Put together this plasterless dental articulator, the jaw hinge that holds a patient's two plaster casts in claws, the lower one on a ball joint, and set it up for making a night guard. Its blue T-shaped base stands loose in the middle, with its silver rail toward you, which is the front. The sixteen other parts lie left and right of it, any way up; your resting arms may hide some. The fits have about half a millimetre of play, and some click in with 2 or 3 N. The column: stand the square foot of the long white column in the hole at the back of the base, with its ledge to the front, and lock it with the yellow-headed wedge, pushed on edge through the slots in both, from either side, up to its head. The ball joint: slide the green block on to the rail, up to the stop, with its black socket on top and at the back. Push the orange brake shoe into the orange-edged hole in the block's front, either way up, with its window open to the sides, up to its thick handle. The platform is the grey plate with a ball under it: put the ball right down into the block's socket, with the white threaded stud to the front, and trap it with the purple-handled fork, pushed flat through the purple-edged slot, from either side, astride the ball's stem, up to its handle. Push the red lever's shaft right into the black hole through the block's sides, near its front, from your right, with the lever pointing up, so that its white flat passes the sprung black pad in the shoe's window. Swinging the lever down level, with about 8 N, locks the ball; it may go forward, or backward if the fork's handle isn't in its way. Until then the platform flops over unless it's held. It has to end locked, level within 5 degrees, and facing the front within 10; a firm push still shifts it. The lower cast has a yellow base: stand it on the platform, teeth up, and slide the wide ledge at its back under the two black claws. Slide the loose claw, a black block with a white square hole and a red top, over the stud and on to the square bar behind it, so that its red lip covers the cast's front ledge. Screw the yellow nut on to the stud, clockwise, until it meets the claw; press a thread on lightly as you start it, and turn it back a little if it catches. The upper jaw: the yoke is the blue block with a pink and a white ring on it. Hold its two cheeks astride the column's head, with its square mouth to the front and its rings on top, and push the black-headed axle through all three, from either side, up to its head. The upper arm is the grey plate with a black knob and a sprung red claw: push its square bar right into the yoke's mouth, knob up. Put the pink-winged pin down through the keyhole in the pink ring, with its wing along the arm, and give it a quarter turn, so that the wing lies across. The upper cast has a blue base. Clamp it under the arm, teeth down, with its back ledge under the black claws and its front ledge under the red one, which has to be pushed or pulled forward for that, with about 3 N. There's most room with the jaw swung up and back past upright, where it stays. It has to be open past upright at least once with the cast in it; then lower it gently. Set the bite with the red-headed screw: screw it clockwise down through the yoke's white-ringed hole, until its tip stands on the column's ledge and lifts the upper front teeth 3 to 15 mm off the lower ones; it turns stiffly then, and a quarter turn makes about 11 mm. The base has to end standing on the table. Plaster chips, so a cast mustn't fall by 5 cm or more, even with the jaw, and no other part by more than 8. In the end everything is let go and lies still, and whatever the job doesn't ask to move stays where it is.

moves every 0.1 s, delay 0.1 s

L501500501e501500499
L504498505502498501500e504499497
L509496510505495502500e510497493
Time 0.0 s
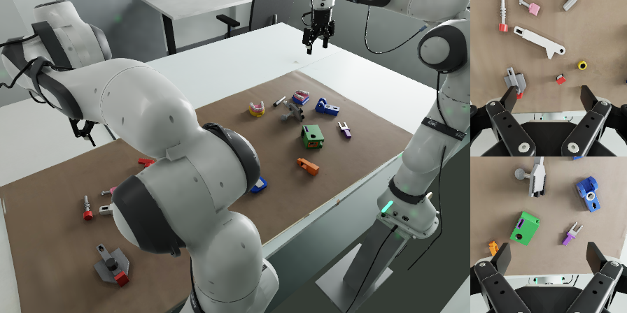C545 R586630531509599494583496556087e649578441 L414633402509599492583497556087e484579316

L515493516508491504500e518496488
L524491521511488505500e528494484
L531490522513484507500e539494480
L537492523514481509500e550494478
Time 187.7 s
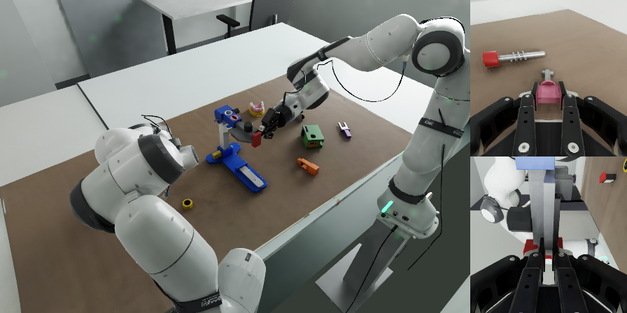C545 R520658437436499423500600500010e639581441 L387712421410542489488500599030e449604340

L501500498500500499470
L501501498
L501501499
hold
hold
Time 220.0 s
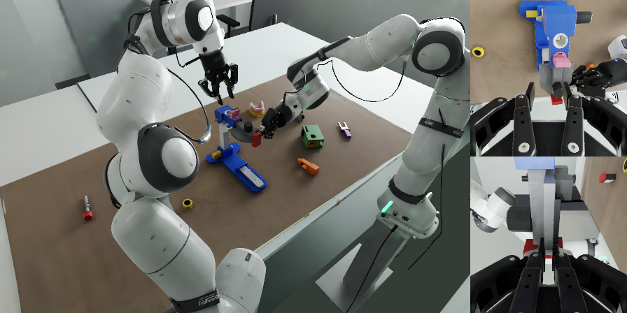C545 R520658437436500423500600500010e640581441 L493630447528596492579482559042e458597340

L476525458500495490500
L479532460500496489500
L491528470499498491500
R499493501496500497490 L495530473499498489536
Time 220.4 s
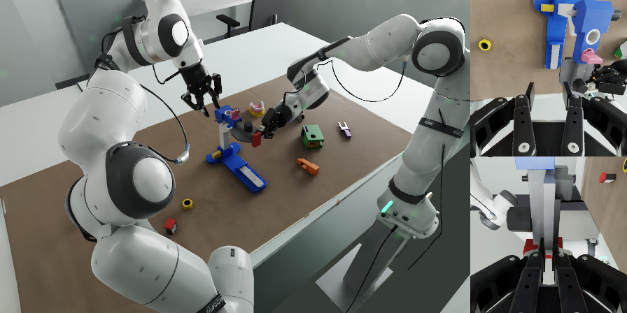C545 R520658437436499423500600500010e640581441 L482635436534594494574477564042e450595325

R499486502492500495490 L497532476500498488536
R498480503489500492490 L494536474500497486535
R497482503491501493490 L498529478501498487522
R496478504488501490490 L499531480501498486509
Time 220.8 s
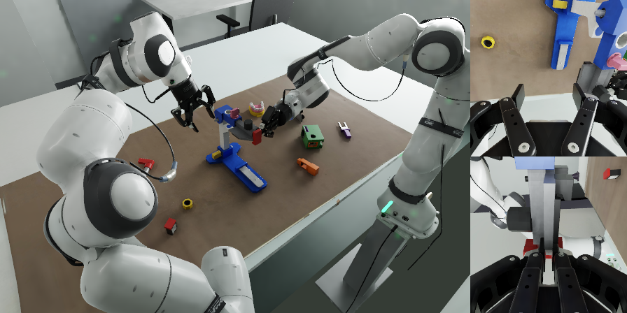C545 R520656438436497423503600494010e640581441 L477643430539592495570474567074e444597316

R494472505486501488490 L501534482501497485500
R495476505488502489490 L505528486501498488500
R493474506486502488490 L508527488501499489500
R492471508484502487490 L510525491500499491500
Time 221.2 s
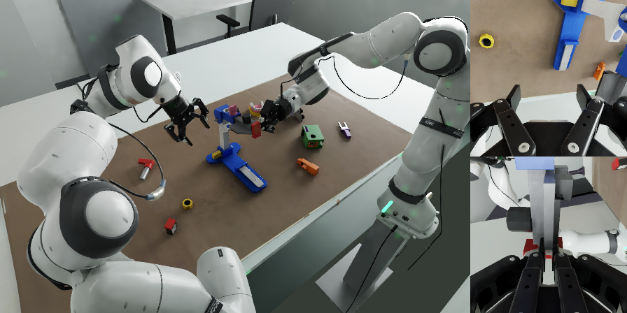C545 R520650439437494423512598483010e641580440 L473652426547588497565468569078e438601310

R490468511481502485490 L510518494500500493500
R489467513481501485490 L510512496500500495500
R488468515480501484490 L509506497501500495500
R487469517480501484490 L508503497501500496500
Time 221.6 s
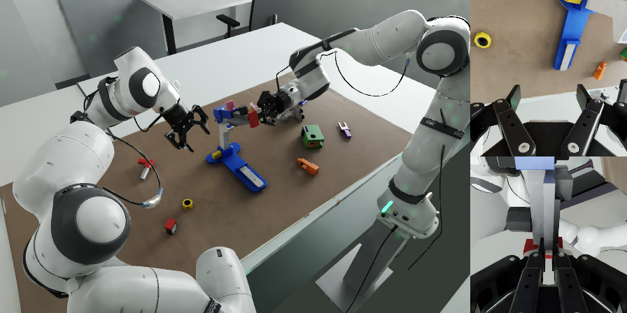C545 R517641441435489424524591467010e642580439 L474657425550587497563466569078e436603308

R485470518480502484490 L507503496501501496500
R485472519480502484490 L507503496500501496500
R484474521480501484490 L507502496500500496500
R483475522480501485490 L504501497500500497500
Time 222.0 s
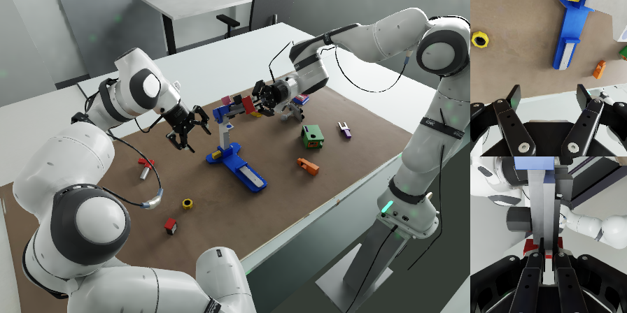C545 R514632446433485427537578450010e642579439 L475657425551586497563465569078e436603308

R481477524480501485490 L502501498
R479479525480501485490
R477482527480501485490
R476483528479501485490
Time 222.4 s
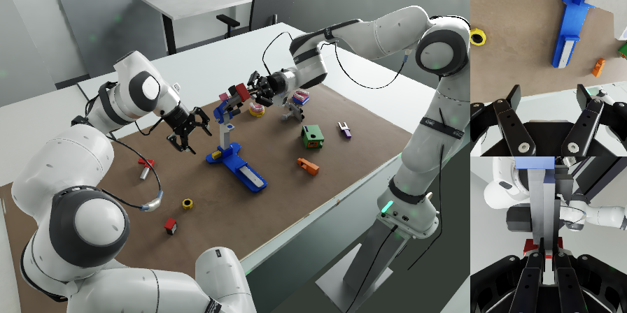C545 R510626452431482430546564438010e642580440 L475658424553585497562463569078e436603307

R481489521485501489490
R482491520486501490490
R483493519487501490490
R482493519487501490490
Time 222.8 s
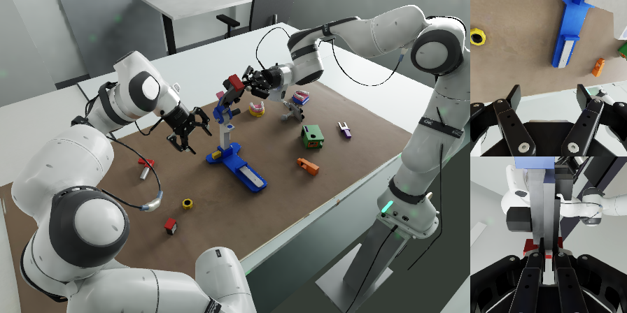C545 R506621458428479433553546429010e640581442 L475658424553585497562463569078e436603307

R486495515490501493490
R487497514491501493490
R487497513491501494490
R487498513491501494490
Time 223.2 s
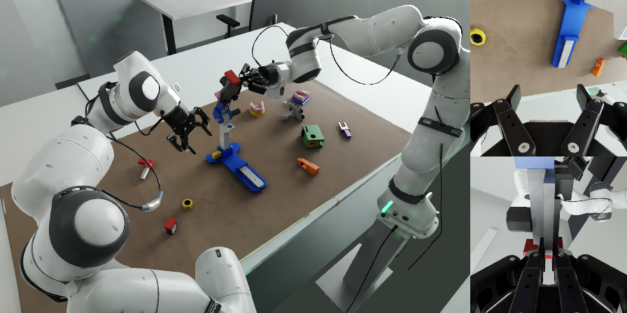C545 R503620462427478435556536425010e639582444 L475658424553585497562463569078e436603307

R487498513492501494490
R488498512492501494490
R488498512492501494490
R489499511493501495490
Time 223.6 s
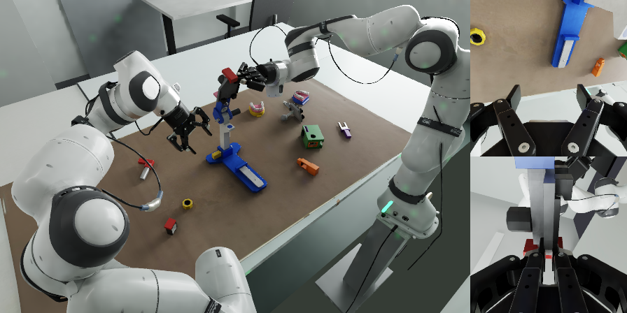C545 R501619465426477437557529423010e638582445 L476658424553585497562463569078e436603307

R490500508495501496490
R492500506496501497490
R493500505497501498490
R493500504497501498490
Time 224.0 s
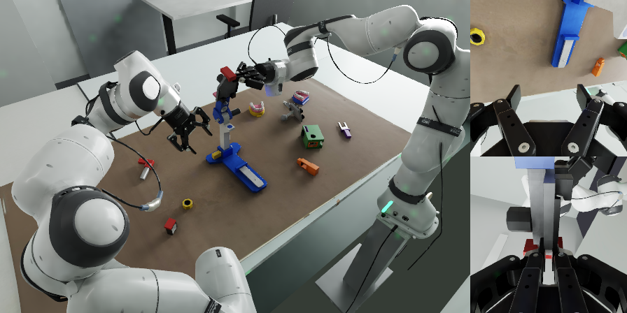C545 R500619466426477437558525422010e638583446 L476658424553585497563463569078e436603307

R493500504497501498490
R494500503498501498490
R495501501
R496501500
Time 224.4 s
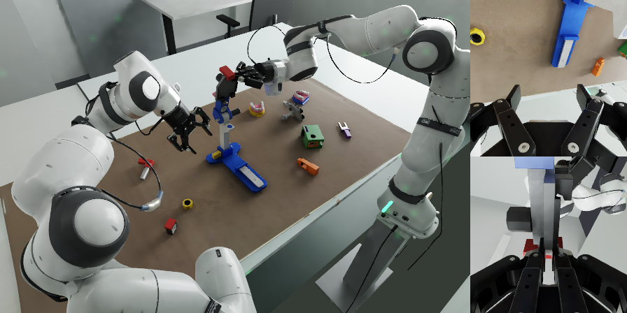C545 R499619467425477438558522422010e637583446 L476658424553585497562463569078e436603307

R498501499
hold
hold
hold
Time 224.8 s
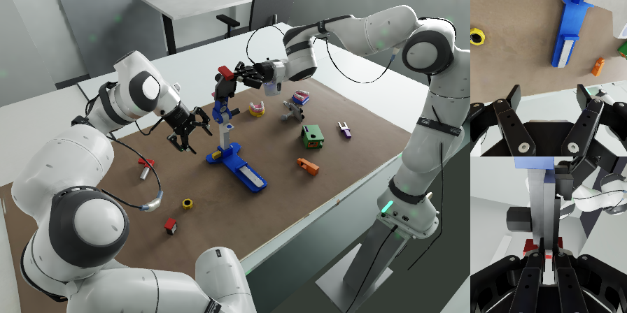C545 R498619467425477438558522421010e637583446 L476658424553585497562463569078e436603307

R495500507495500496490
R489499515489500492490
R484499522486500489490
R481500524484500488490
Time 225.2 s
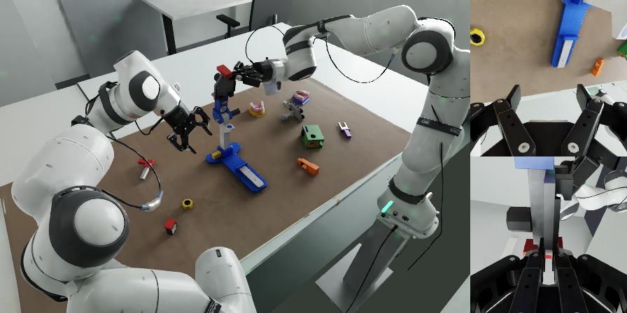C545 R497618470423477440558514420010e636583447 L476658424553585497562463569078e436603307

R480502525483499488490
R480504524483499488490
R481505523484499489490
R483506520485499490490
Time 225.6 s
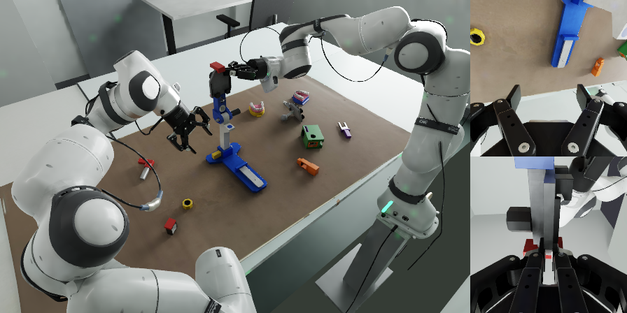C545 R491619478420477445558492419010e634586450 L476658424553585497562463569078e436603307

R486505516488499492490
R488505513490499493490
R490504510492499494490
R492504508494500495490
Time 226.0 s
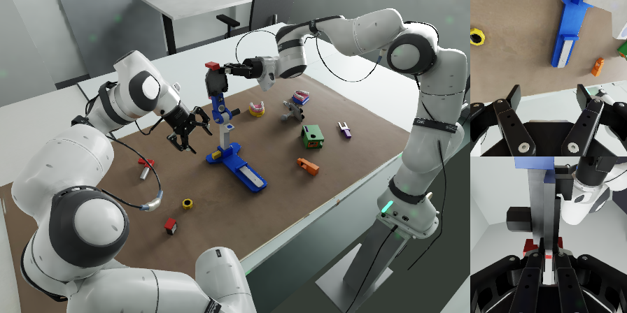C545 R487620483418477447557476421010e631588453 L476658424553585497562463569078e436603307

R494503506496500497490
R495503505496500497490
R495503506496500497490
R495503505496500497490
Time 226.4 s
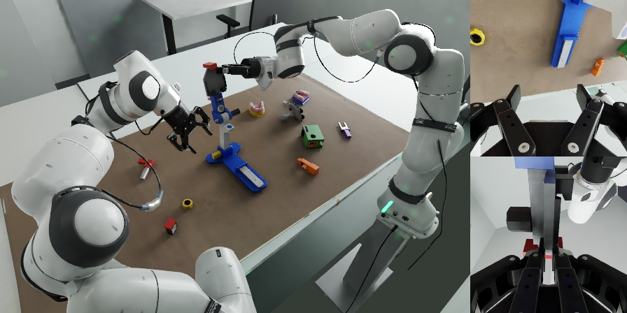C545 R485621485417478449556470423010e630589455 L476658424553585497562463569078e436603307

R496502504496499498490
R497501502
R498500501
hold
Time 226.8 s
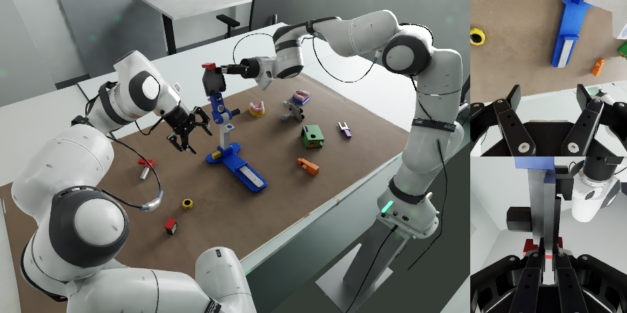C545 R484622487417478450555465424010e629590455 L476658424553585497562463569078e436603307

hold
hold
hold
R501499499501500500518
R501499499501500500518
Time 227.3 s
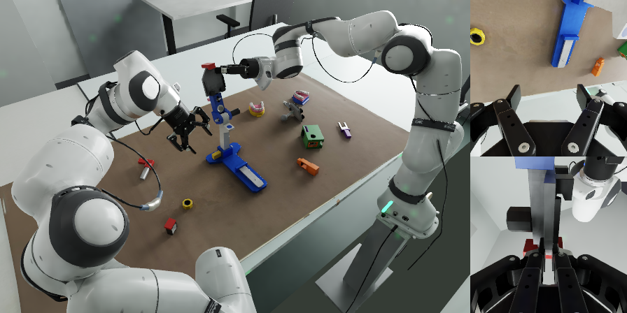C545 R484622487417478450555465424010e629590456 L476658424553585497562463569078e436603307

R501499499501500500518
R501500499500500500510
R501501499
R501501498
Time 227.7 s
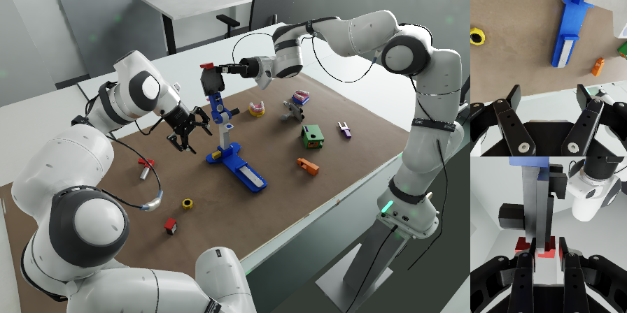C545 R484622487417477450555465424027e629590456 L476658424553585497562463569078e436603307

R501501498
R501501499
R501502499
R501501499
R501501499
R507503503
R514505506
R524507513
R533508518
R541509521506499499500
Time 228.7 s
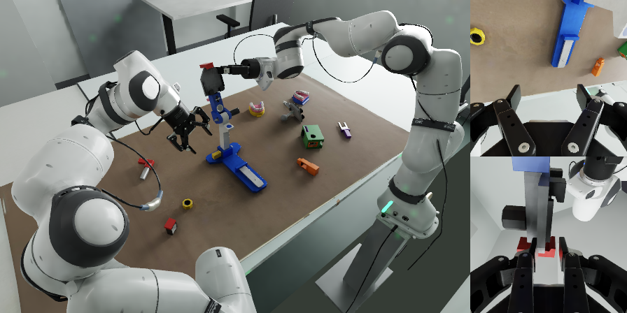C545 R485623488417477450555464425027e629590456 L476658424553585497562463569078e436603307

R546510519511499497500
R548510514519498494500
R548509508524497492500
R549510504527496491500
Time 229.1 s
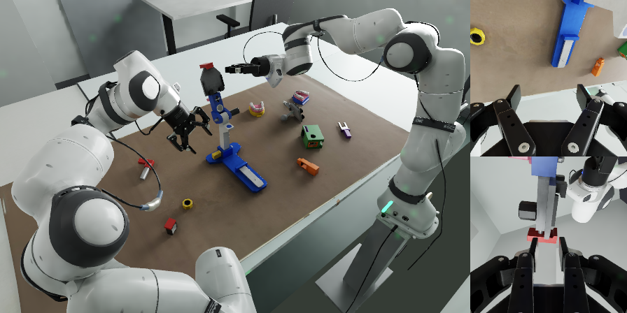C545 R495627495416482448555467423027e633589457 L476658424553585497562463569078e436603307

R551511502529495491500
R553514502529494491500
R554517503528494492500
R542513501521495495500
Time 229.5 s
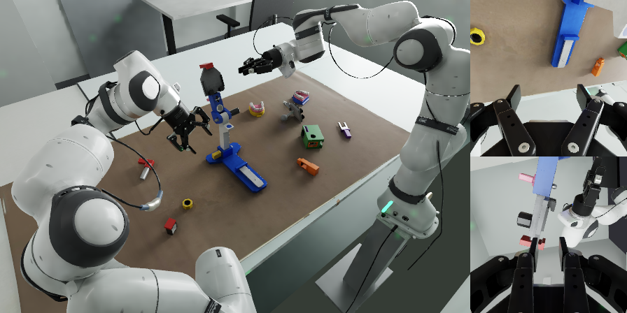C545 R509631498419507442556484419027e639585453 L476658424553585497562463569078e436603307

R543514500519494495500
R546518500521493494500
R540516500518494495500
R544515501518493495500
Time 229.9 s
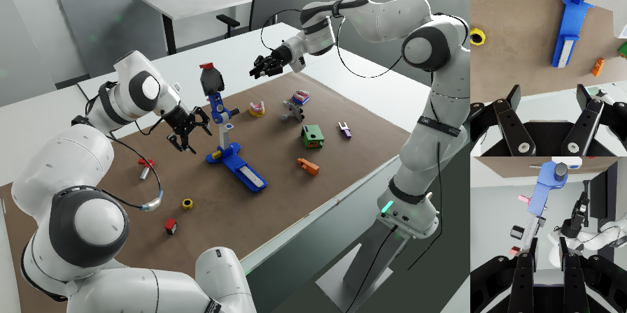C545 R520635498423523441560496420027e643582449 L475658424553585497562463569078e436603307

R548516500520492494500
R544515499518492495500
R547516499518491495540
R550518498519490494540
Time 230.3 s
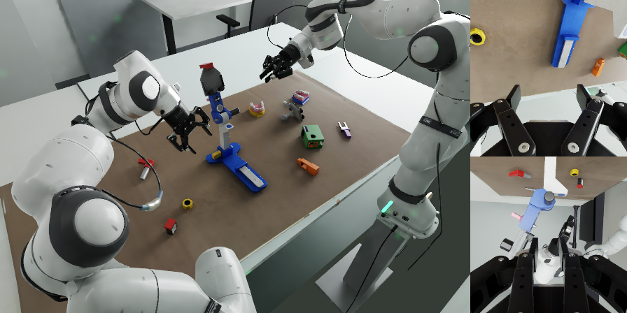C545 R530640499429538441565505424027e646580446 L475658424553585497562463569078e436603307

R545517499517491495540
R547518498517490495540
R549520498518489494535
R545518498517490495523
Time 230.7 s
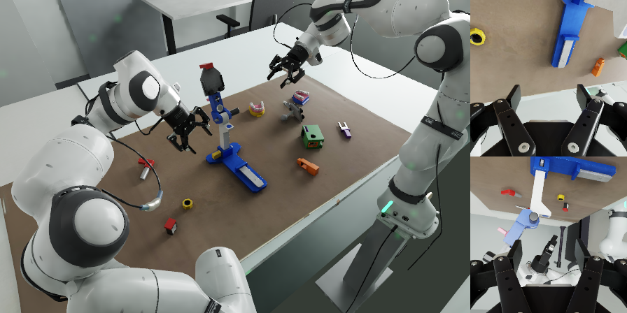C545 R541645499437551442572512432071e649579443 L475658424553585497562463569078e436603307

R547519497517489494510
R549521497518488494500
R544520498516490494500
R545522498517489494500
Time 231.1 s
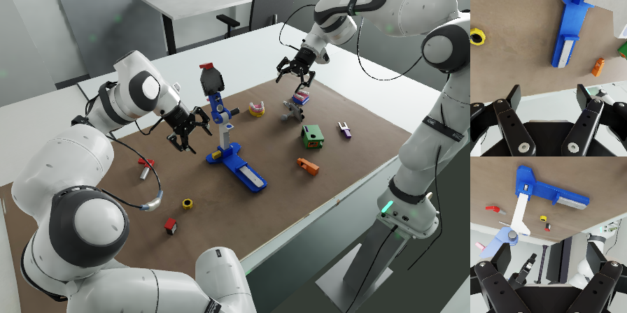C545 R551651498445562444579516441087e651578440 L475658424553585497562463569078e436603307

R546525499518488494500
R541522499516489494500
R542525498516488494500
R543527498517486493500
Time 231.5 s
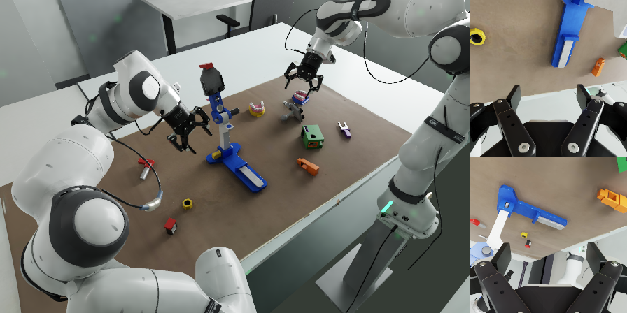C545 R562658497457574448587518454087e654576435 L475658424553585497562463569078e436603307

R537524498515488494500
R536527496516487493500
R537530495517485492500
R532525496515486493500
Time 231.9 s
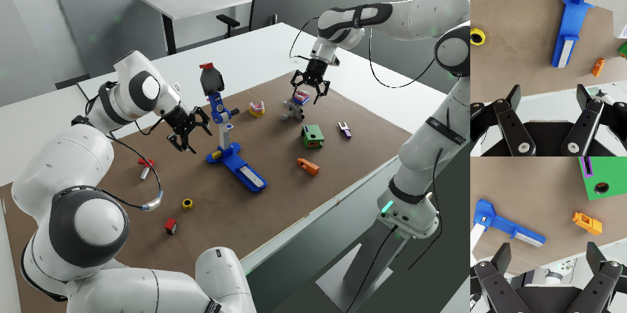C545 R571665496467581452592517465087e655576432 L475658424553585497562463569078e436603307

R531528494515485493500
R531531494516483492500
R527526496513486493500
R525529494513485492500
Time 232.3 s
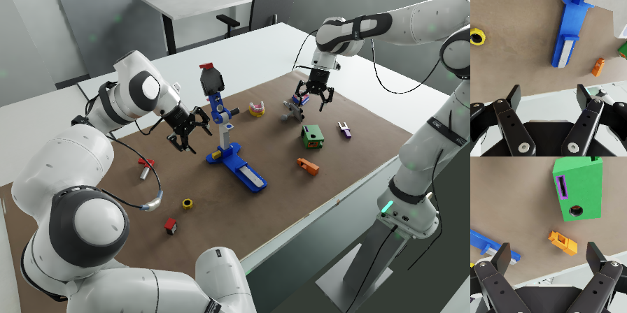C545 R579676494482590460598512482087e656575429 L475658424553585497562463569078e436603307

R524530495513484492500
R521527496512485493500
R518525496511487494500
R515521497509489495500
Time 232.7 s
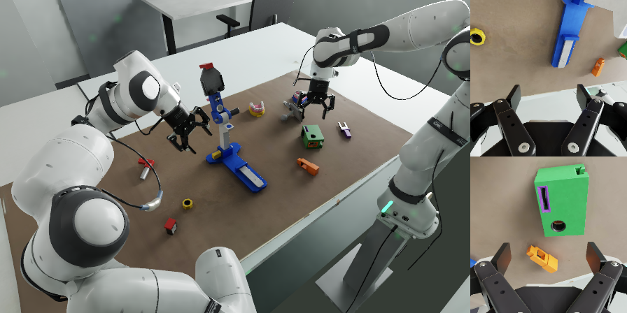C545 R584686491494594467600505495087e656575427 L475658424553585497562463569078e436603307

R514518498508491496500
R513515500507492497500
R511511501506493498500
R510509502505494498500
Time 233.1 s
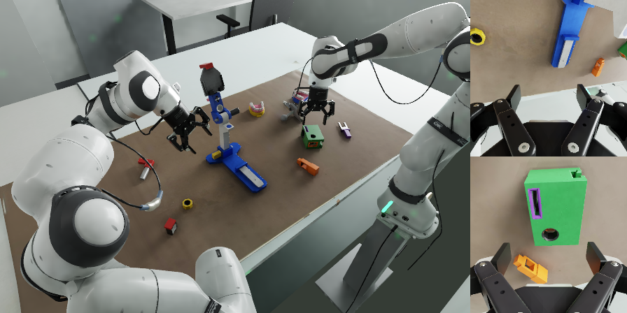C545 R586692489499595470600501501087e656575427 L475658424553585497562463569078e436603307

R508507503504496499500
R507507503504496499500
R507508503504496500500
R506509503503496500500
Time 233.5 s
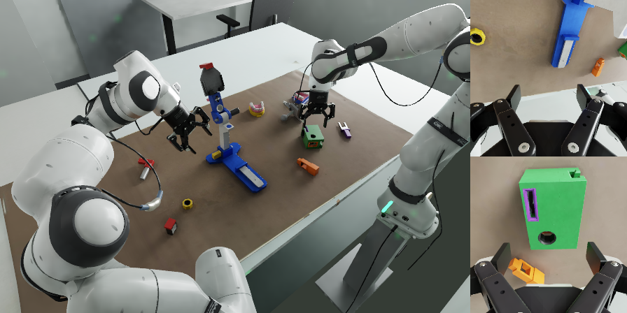C545 R587695488501596472600500503087e655575427 L475658424553585497562463569078e436603307

R506506504503497500500
R505504504503497499500
R504501505503497500500
R503500505503497500500
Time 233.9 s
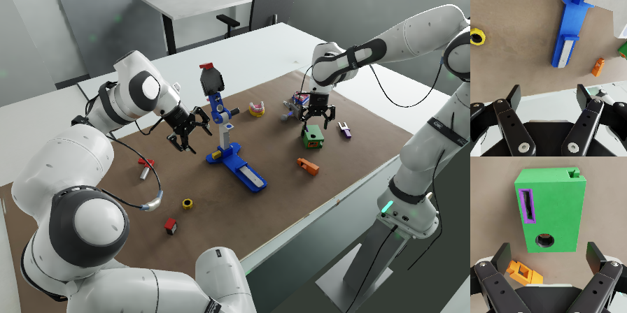C545 R588696488501596472600500503087e655575427 L475658424553585497562463569078e436603307

R503500506503497500500
R504500505503497500500
R504500504502497499500
R503500503
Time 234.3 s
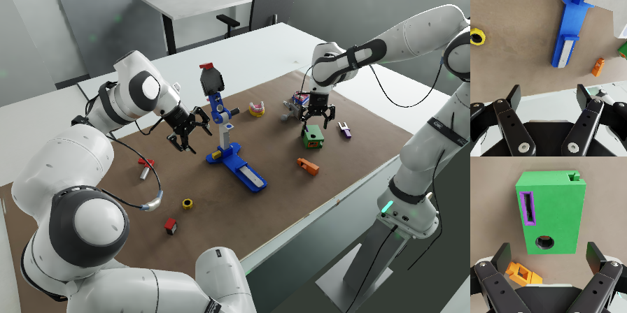C545 R588697489501596473600500504087e655575427 L475658424553585497562463569078e436603307

R502499502
hold
hold
hold
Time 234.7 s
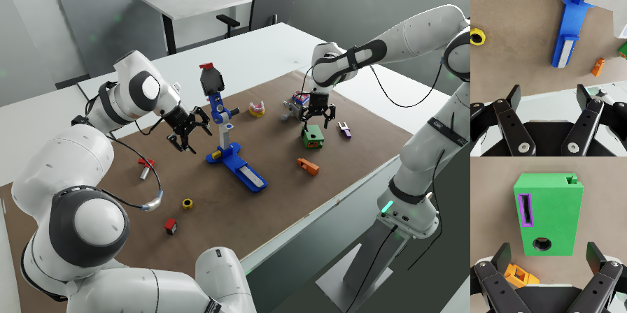C545 R588697489502597474600499506087e655575427 L475658424553585497562463569078e436603307

hold
R500506498
R500514496
R501514496
R501517495
R500518496
R499518496
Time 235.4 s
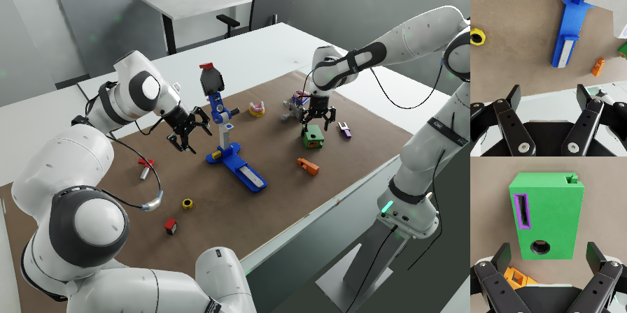C545 R589700488502597475600499506087e655575427 L475658424553585497562463569078e436603307

R498516497
R497515497
R497514497
R497513497
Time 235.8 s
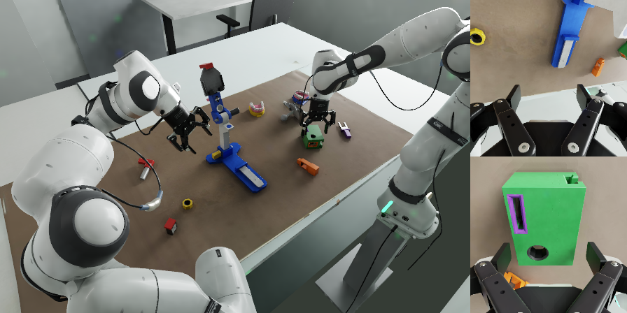C545 R589703487503597475600499506087e655575427 L475658424553585497562463569078e436603307

R497513497
R496514497
R496513497
R496511497
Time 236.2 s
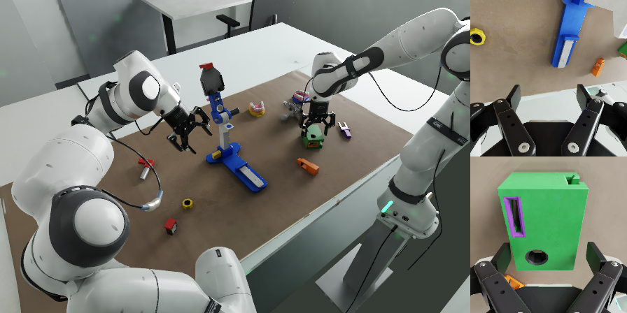C545 R590705487503597476600499507087e654575428 L475658424553585497562463569078e436603307

R496508498
R496506498
R496506499
R496505499
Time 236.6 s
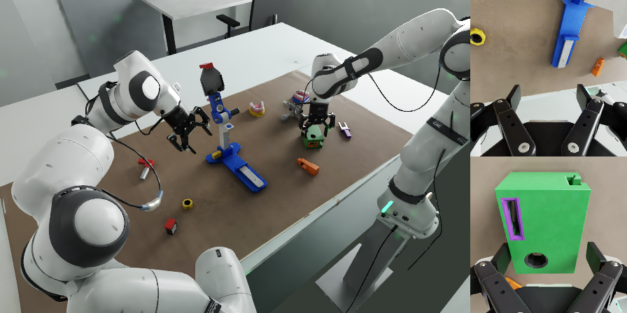C545 R590706487503597475600499507087e654576429 L475658424553585497562463569078e436603307

R496504499
R496502499
R496500500
R497498500
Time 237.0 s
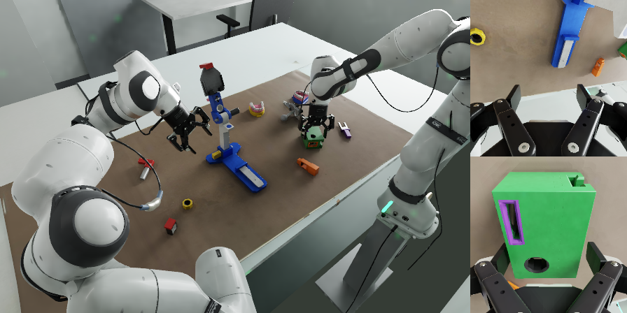C545 R589708486503597475600498507087e653576430 L475658424553585497562463569078e436603307

R497497501
R499498501
hold
hold
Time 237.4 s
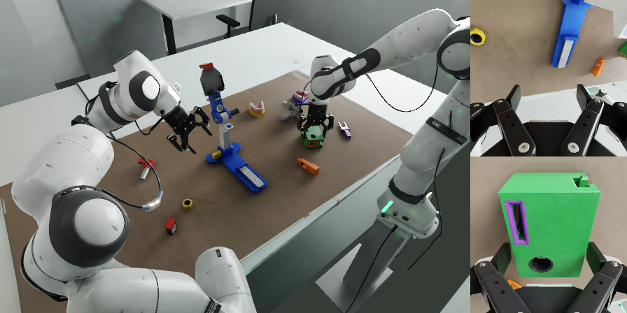C545 R588708486502597474600499506087e653576430 L475658424553585497562463569078e436603307

hold
hold
hold
hold
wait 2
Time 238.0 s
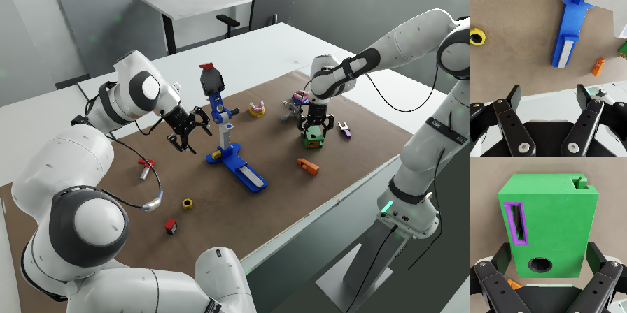C545 R589708486502597474600499506087e653576430 L475658424553585497562463569078e436603307

hold
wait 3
R500499500501500500460
R500499500501500500460
R500499500501500500460
